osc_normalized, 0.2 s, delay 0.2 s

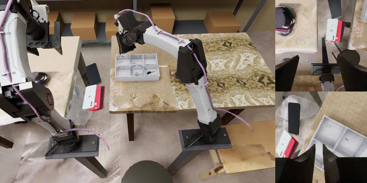R 444 75 133, 52 44 -73, 46 -87 -18, 15. L 278 349 304, 47 2 -88, 2 -100 -1, 87. Camera -240 40 777, 55 -4 -83, -6 -100 1

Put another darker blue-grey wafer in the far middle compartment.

[-0.130, -0.049, -0.006, -0.107, 0.043, 0.115, 0.47, 0.000, 0.000, 0.000, 0.000, 0.000, 0.000, -1.00]
